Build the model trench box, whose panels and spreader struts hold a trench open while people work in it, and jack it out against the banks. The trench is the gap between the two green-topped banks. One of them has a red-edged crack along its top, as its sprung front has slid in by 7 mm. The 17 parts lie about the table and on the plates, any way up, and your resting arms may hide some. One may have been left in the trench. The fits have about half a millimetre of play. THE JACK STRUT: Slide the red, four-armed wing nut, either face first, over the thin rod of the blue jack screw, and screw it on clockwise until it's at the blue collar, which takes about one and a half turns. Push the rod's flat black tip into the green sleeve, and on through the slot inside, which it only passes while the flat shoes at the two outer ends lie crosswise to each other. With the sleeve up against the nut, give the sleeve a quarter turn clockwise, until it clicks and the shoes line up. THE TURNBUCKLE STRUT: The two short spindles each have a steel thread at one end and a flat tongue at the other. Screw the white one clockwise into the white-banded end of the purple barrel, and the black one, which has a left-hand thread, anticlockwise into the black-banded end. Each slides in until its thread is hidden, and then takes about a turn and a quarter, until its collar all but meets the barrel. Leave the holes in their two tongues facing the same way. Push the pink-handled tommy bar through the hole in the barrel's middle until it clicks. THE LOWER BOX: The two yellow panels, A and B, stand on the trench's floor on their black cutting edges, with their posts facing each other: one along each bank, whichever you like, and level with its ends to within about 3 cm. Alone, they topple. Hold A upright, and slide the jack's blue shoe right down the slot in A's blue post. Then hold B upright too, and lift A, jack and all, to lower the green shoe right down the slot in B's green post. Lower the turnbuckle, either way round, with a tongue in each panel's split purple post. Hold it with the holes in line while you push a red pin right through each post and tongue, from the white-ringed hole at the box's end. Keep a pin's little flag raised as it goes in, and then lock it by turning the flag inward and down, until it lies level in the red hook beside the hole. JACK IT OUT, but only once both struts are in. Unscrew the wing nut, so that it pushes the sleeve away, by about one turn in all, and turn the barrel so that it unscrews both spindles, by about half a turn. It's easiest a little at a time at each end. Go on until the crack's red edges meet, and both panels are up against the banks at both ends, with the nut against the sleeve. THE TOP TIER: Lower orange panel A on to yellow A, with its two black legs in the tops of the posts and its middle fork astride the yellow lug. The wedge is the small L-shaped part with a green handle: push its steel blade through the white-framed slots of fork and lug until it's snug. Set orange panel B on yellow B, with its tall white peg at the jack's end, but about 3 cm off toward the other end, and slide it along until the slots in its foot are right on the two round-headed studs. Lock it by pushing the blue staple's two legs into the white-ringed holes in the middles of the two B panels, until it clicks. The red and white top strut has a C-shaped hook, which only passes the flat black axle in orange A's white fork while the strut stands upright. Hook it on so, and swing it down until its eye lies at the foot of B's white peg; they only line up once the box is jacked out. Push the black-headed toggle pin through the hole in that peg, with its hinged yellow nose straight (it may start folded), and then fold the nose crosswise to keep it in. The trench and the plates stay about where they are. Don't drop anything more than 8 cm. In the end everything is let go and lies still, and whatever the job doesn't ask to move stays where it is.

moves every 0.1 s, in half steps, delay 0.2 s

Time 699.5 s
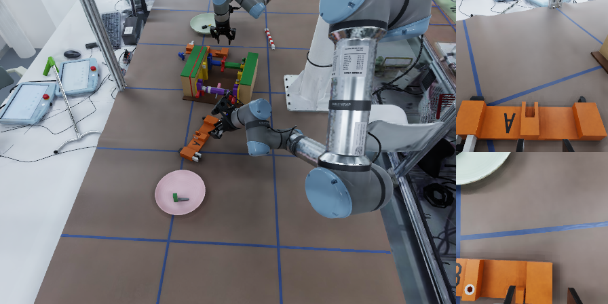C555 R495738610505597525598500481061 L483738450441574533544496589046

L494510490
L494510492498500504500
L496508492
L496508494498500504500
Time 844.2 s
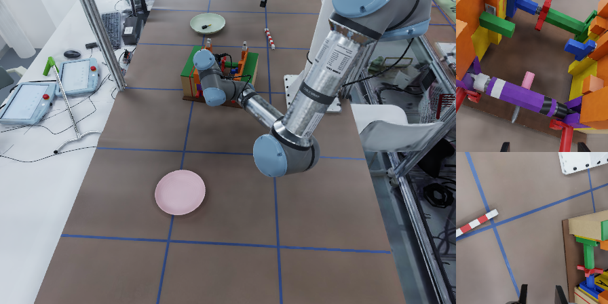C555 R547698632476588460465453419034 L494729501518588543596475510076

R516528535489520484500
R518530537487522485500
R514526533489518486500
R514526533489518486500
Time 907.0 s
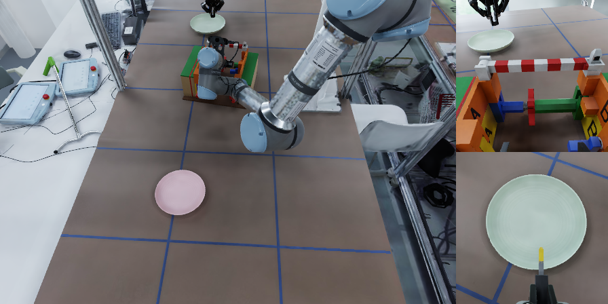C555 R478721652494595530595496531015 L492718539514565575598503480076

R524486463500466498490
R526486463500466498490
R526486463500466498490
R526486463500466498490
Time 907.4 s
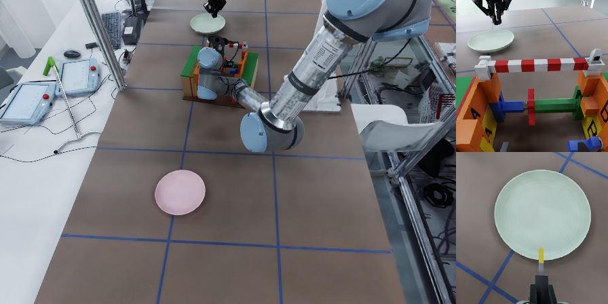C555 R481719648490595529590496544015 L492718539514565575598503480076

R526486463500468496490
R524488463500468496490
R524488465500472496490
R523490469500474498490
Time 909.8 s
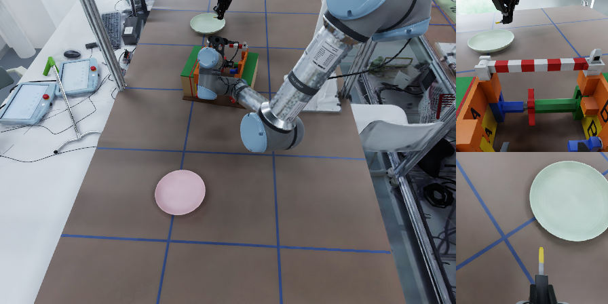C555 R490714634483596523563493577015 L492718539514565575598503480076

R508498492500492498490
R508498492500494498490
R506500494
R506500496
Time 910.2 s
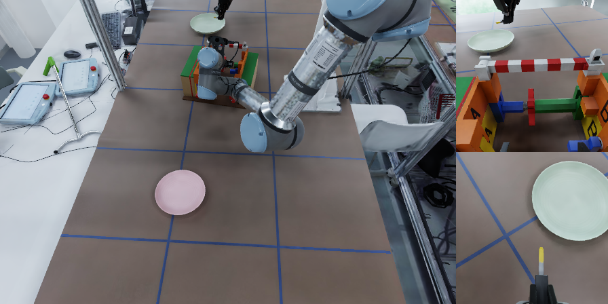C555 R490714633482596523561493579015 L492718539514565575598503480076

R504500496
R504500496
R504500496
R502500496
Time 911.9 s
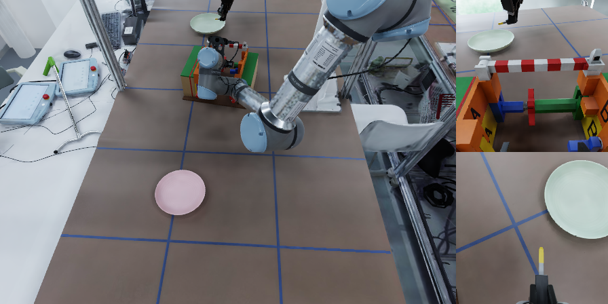C555 R494713628481596520549492587015 L492718539514565575598503480076

R524492463500466498490
R524492463500466498490
R526492463500464498490
R524492465500468498490
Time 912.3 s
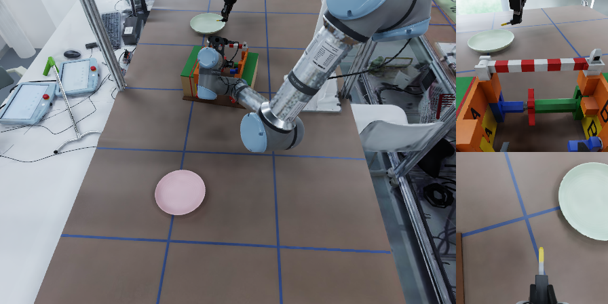C555 R497711624479596517537492593015 L492718539514565575598503480076

R524492465500466498490
R524492463500466498490
R526492463500466498490
R522494465500468498490
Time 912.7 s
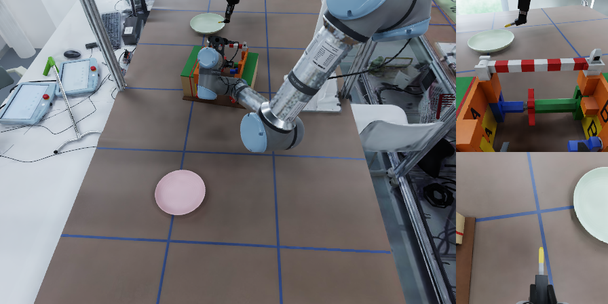C555 R500710619478597514523491597015 L492718539514565575598503480076

R524494465500468498490
R524494465500466498490
R526494463498464498490
R523496467498468498490
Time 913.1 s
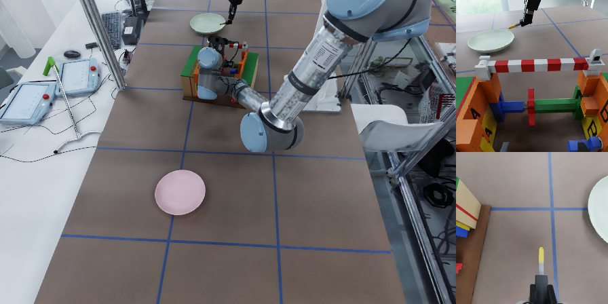C555 R502710615477597511511491599015 L492718539514565575598503480076

R523496467498466498490
R524496465498466498490
R524496463498464498490
R521496469498468500490
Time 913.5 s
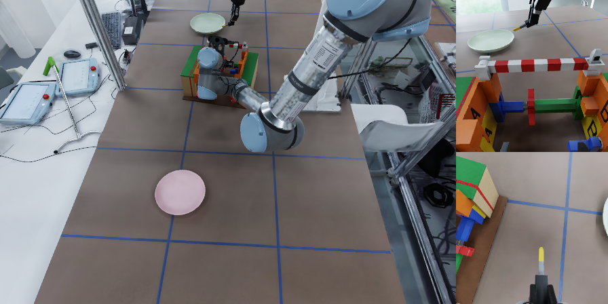C555 R505709610477597506495492600015 L492718539514565575598503480076

R523496467498466500490
R523496467498466500490
R524496465496462500490
R521496471498470500490
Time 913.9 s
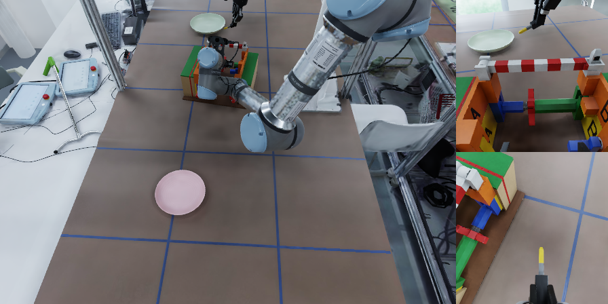C555 R508708606477597502481493598015 L492718539514565575598503480076

R521498469496468500490
R523498469496466500490
R524498465496462500490
R526498463494458502490
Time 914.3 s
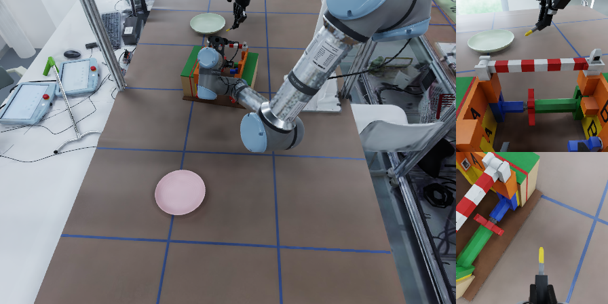C555 R510708602476597498469494595015 L492718539514565575598503480076

R526498461494454502490
R524498463492456502490
R526498463492454502490
R526500463490454502490
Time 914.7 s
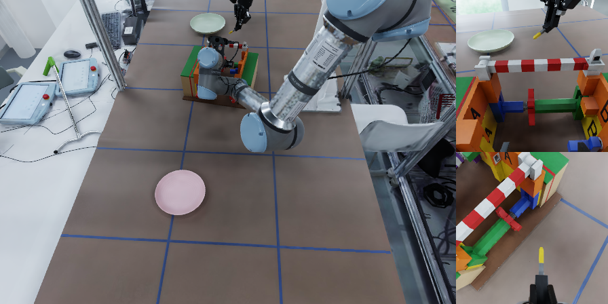C555 R513708598477597493454496589015 L492718539514565575598503480076

R523500467492458502490
R523500467490458502490
R521502469490458504490
R521504471490460504490
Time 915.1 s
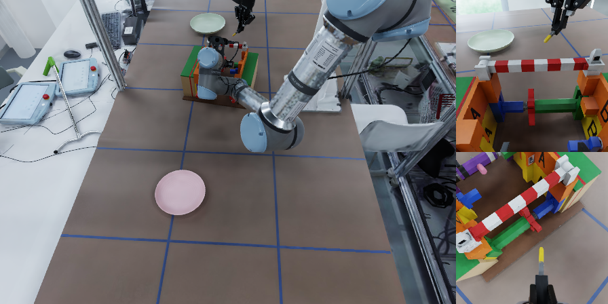C555 R517707593478596484436499577015 L492718539514565575598503480076

R515504479492470504490
R515504481492470504490
R513504483492470504490
R513504483492470504490
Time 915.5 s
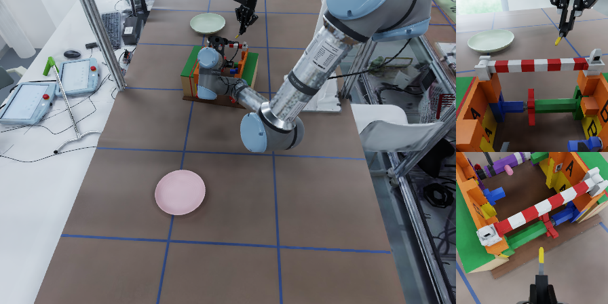C555 R519707589480595477425500567015 L492718539514565575598503480076

R513504483492472502490
R511506483490472502490
R511506485490472504490
R509506488490474504490
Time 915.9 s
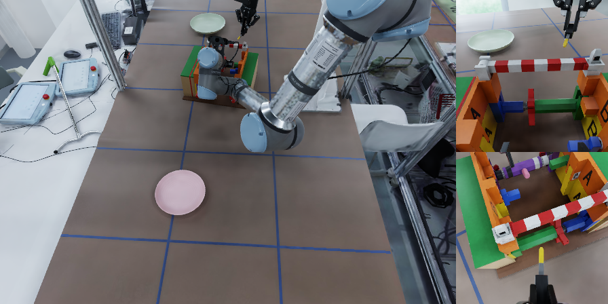C555 R521707587481594471418501557015 L492718539514565575598503480076

R508504490492476504490
R508504492492478504490
R504504494494482504490
R504504494494484504490
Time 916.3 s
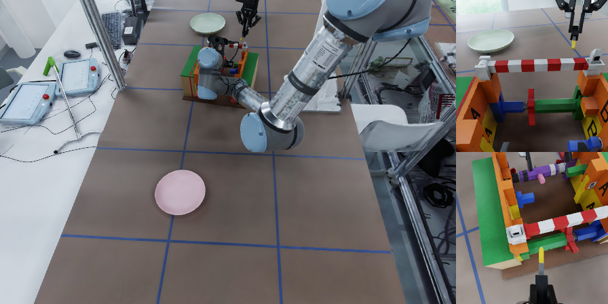C555 R522708584483592465412502547015 L492718539514565575598503480076

R504504496494484504490
R504504496494486502490
R504504496494486502490
R504504496494486502490
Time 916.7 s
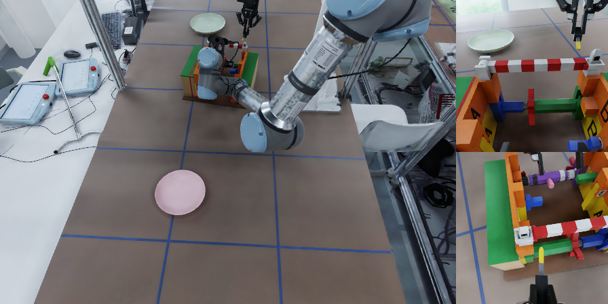C555 R523708583485591461408501539015 L492718539514565575598503480076

R502504496494486502490
R502504496494486504490
R502504496494486504490
R502504498496490502490
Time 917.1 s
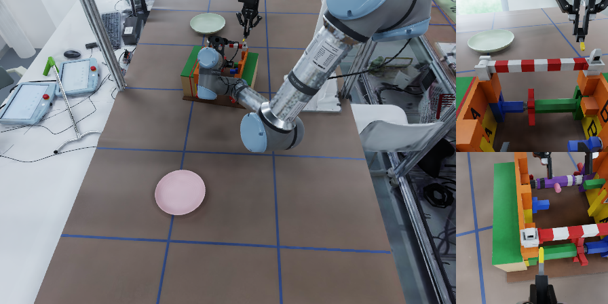C555 R524708582487590458406502533015 L492718539514565575598503480076

R502504498496490502490
R502504498496490502490
R502504498494488504490
R502504498494486504490
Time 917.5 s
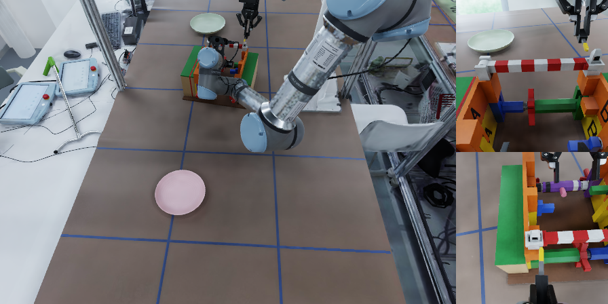C555 R524708581488588455404501528015 L492718539514565575598503480076

R502504498494486504490
R502504500496490502490
R500504502496492502490
R500504502
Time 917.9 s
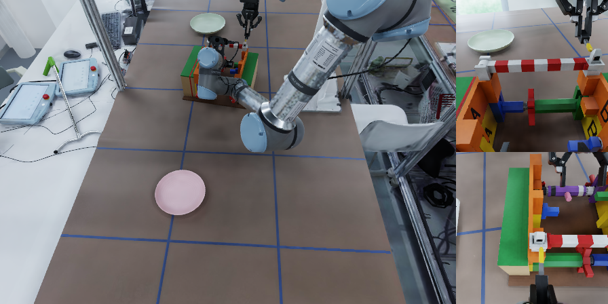C555 R525708580489587452403500523015 L492718539514565575598503480076

R498504504
R498504504
R498502504
hold
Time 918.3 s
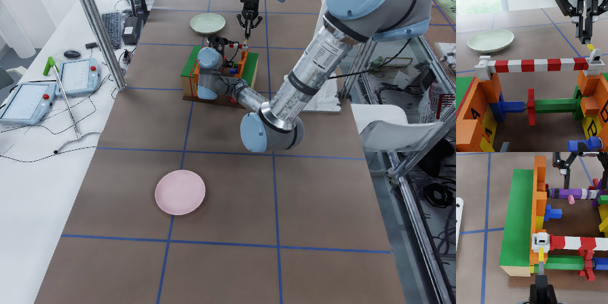C555 R525708580490586451402500520015 L492718539514565575598503480076

hold
hold
hold
hold
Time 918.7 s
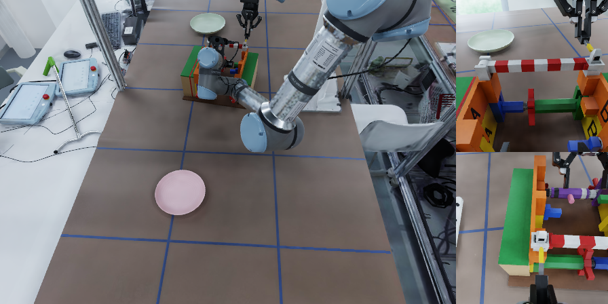C555 R525709581490586451402500520015 L492718539514565575598503480076

R500500496
R500500494498502500490
R500500492
R500500490
R500500490496502498490
R500500490
R500500490
R500500490
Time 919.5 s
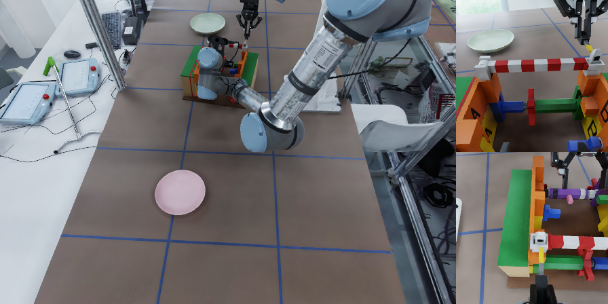C555 R524709580489586450402500521015 L492718539514565575598503480076

R500498490
R500498490
R500498490
R500500490
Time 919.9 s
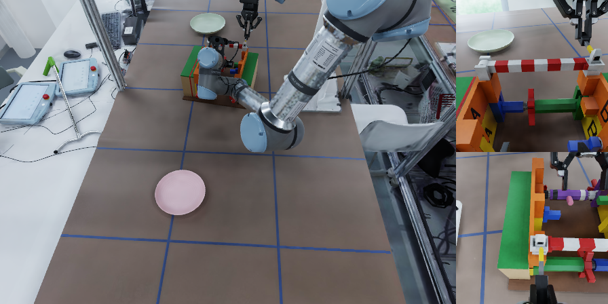C555 R524709579489586449402501522015 L492718539514565575598503480076

R500500492
R500502490
R500502490
R500502490
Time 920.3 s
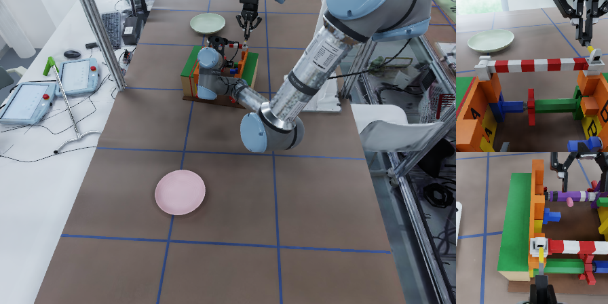C555 R524709579489586449402501522015 L492718539514565575598503480076

R500500492
R500500492
R500500492
R500500490
